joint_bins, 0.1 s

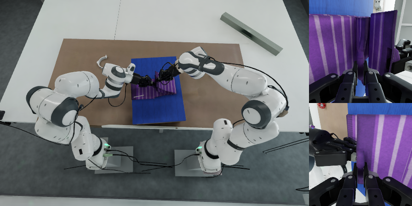R joints 92 -17 -61 -133 44 132 -6, 400 -24 205, -17 74 -65, 6 -65 -75, 12. L joints -73 -9 39 -142 -83 134 33, 394 11 159, -2 -88 -47, 4 -47 88, 12. Camera -197 -1 1182, 40 0 -92, 2 -100 1

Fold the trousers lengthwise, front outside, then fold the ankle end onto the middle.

128 128 128 128 128 128 128 0 128 128 128 128 128 128 128 0
